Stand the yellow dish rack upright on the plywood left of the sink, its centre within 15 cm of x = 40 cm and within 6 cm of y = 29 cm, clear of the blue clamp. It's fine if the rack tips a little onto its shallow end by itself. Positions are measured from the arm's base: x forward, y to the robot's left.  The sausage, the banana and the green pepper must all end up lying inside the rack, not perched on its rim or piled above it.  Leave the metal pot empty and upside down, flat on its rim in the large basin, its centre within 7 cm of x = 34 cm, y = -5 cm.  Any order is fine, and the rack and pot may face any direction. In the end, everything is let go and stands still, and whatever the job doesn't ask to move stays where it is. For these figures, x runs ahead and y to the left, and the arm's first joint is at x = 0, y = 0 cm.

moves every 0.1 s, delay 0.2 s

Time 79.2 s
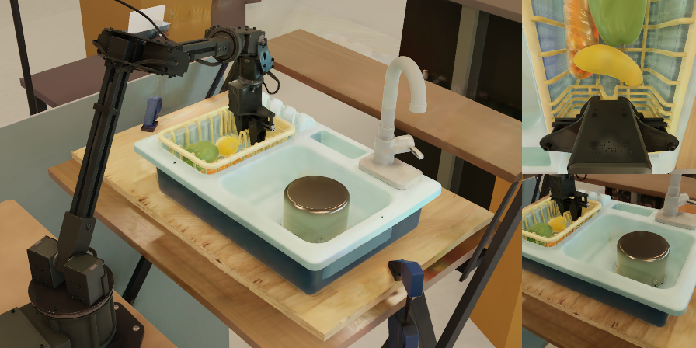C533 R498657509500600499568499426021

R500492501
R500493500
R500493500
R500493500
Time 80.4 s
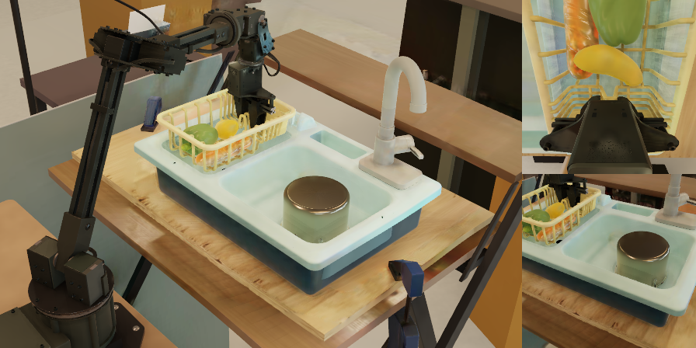C533 R498649509500600499568499426021

R500493500
R500494501
R501494501
R500493500
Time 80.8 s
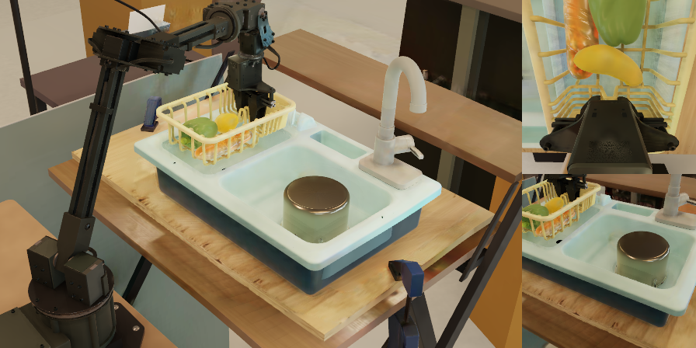C533 R498647509500600499567499426021

R500494500
R500494501
R500493501
R500496500
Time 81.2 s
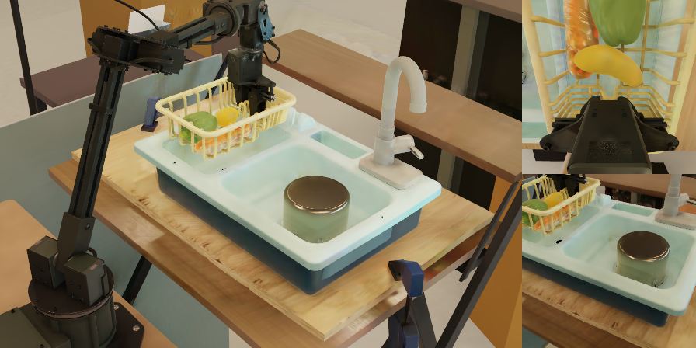C533 R498644509500600499567499426021

hold
hold
hold
R492501505
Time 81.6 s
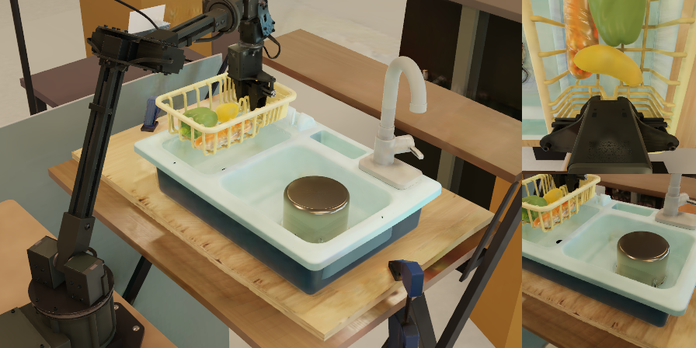C533 R498643509500600499567499426021

R484502510
R474502517499499500490
R467504522
R473505517
R474506516
R471506519
